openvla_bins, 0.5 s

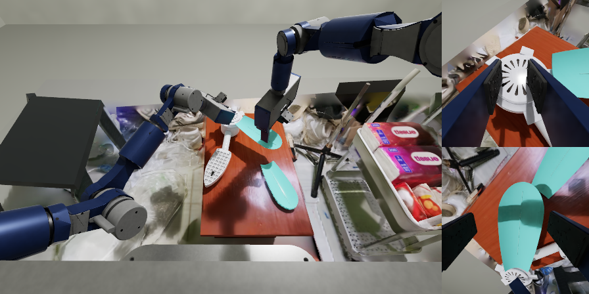R 170 -60 691, 12 51 85, -63 71 -33, 86. L 29 -134 790, 52 -1 85, 70 57 -42, 28. Base. Camera 640, 1 -63 -77

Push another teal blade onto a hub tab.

134 126 120 128 128 129 255 123 127 127 133 124 131 87 128 128 128
